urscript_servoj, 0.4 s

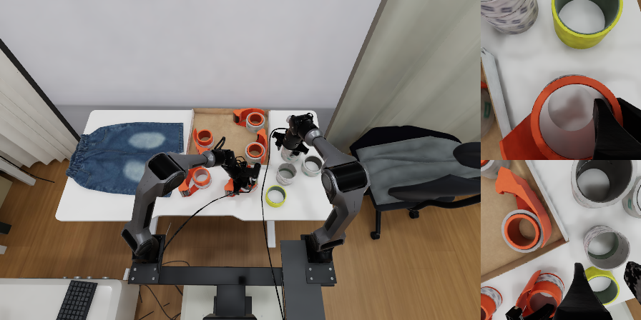R joints 15 99 -72 0 56 44, 353 -212 197, 14 4 -99, -48 -87 -11, 46. L joints -45 123 -75 -34 38 85, 245 -60 82, -12 -41 -90, -97 26 1, 11. Camera -163 -19 1061, 48 -1 -88, 0 -100 1
servoj([0.2587, 1.7363, -1.2529, 0.0074, 0.9826, 0.7700]) # right
rq_move(138) # right
servoj([-0.7905, 2.1450, -1.3101, -0.5867, 0.6605, 1.4911]) # left
rq_move(226) # left

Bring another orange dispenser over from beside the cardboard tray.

rq_move(139) # right
servoj([-0.8002, 2.1438, -1.3142, -0.5919, 0.6659, 1.4974]) # left
rq_move(255) # left
